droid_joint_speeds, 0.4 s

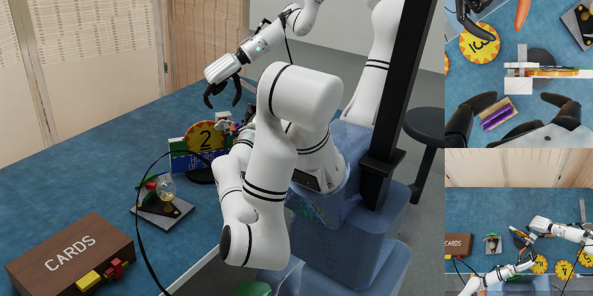R joints 79 -50 -8 -94 -101 33 30, 411 -111 215, -19 16 -97, 56 83 2, 59, tips 0 86 132, -11 136 158, -18 81 95, -35 85 84, -51 84 72. L joints -1 -127 -48 -99 -118 27 13, 324 -76 195, 88 -23 -41, -23 -97 4, 30, tips 1 91 125, 20 118 157, 26 76 99, 42 76 86, 54 81 69. Camera -267 719 762, 53 -65 -55, -77 -63 0

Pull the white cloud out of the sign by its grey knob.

[-0.04, -0.06, 0.03, 0.00, 0.08, -0.01, -0.13, 0.36, 0.000, 0.000, 0.000, 0.000, 0.000, 0.000, 0.000, 0.000, 0.000, 0.000, 0.000, 0.000, 0.000, 0.000, 0.000, 0.01, 0.00, 0.00, 0.00, 0.00, 0.01, 0.01, 0.65, 0.000, 0.000, 0.000, 0.000, 0.000, 0.000, 0.000, 0.000, 0.000, 0.000, 0.000, 0.000, 0.000, 0.000, 0.000]
